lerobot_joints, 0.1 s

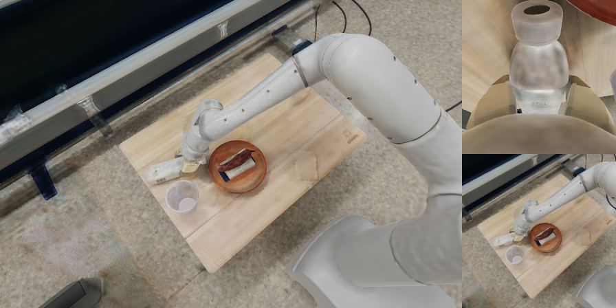R joints 22 62 41 71 -34 31 -7, 660 301 31, 19 46 -86, -93 38 0, 71. Camera 241 413 900, 35 -29 -89, -64 -77 0
{"j1.pos": 21.7, "j2.pos": 62.4, "j3.pos": 40.6, "j4.pos": 70.5, "j5.pos": -34.0, "j6.pos": 31.0, "j7.pos": -6.9, "grip.pos": 54}

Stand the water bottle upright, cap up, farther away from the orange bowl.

{"j1.pos": 21.6, "j2.pos": 62.4, "j3.pos": 40.7, "j4.pos": 69.8, "j5.pos": -33.2, "j6.pos": 31.7, "j7.pos": -7.9, "grip.pos": 24}
